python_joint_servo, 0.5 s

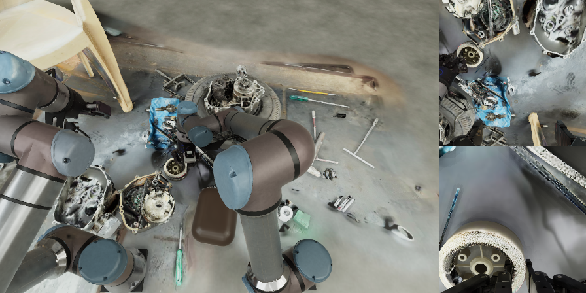R joints 117 -61 99 -113 -77 -138, 402 113 39, -33 9 -94, -28 -96 0, 18. L joints 71 -126 112 -102 -82 -16, 373 356 428, 46 -2 -89, 1 100 -1, 88. Camera -112 -13 980, 56 -2 -83, -1 -100 2
right.servo_j([2.033, -1.068, 1.722, -1.968, -1.347, -2.412])
right.gripper.move(0.018)
left.servo_j([1.245, -2.201, 1.951, -1.774, -1.439, -0.277])
left.gripper.move(0.088)

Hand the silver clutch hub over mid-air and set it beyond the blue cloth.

right.servo_j([1.992, -1.198, 1.692, -1.821, -1.322, -2.343])
right.gripper.move(0.000)
